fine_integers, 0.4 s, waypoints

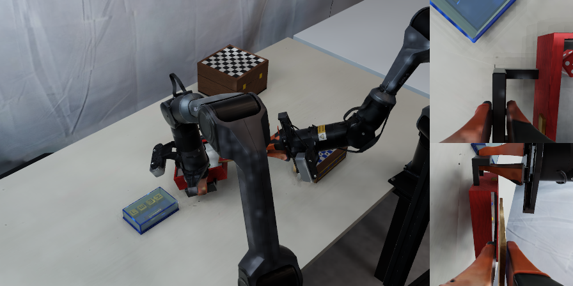R 263 19 129, 75 57 -35, 27 21 94, 4. L 325 156 57, -14 -12 -98, 70 -72 -1, 10. Camera -301 715 870, 56 -54 -63, -70 -72 0
26307,1950,12943,9834,19990,13896,374,32520,15601,5680,28491,11550,-2677,998

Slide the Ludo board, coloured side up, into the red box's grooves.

26255,2163,12050,9850,20166,13789,0,32535,15624,5680,28479,11577,-2674,0
